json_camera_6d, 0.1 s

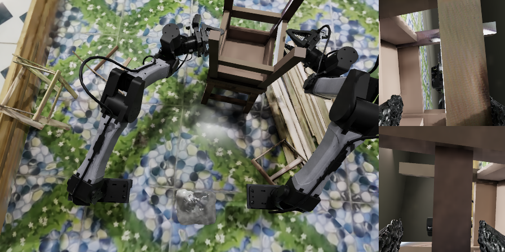R 336 -306 668, -76 -64 12, -2 20 98, 67. L 111 -326 705, 97 -23 -1, -4 -13 -99, 69. Camera 1005, -2 -22 -97
{"right": {"position": [0.336, -0.306, 0.668], "rotation": [0.654, -0.739, 0.162, -0.015, 0.202, 0.979], "gripper": 0.067}, "left": {"position": [0.111, -0.326, 0.705], "rotation": [-0.226, -0.964, 0.137, -0.037, -0.132, -0.990], "gripper": 0.069}}

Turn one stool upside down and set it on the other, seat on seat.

{"right": {"position": [0.335, -0.297, 0.673], "rotation": [0.630, -0.758, 0.168, -0.007, 0.211, 0.977], "gripper": 0.068}, "left": {"position": [0.111, -0.327, 0.704], "rotation": [-0.224, -0.958, 0.180, -0.028, -0.178, -0.984], "gripper": 0.068}}
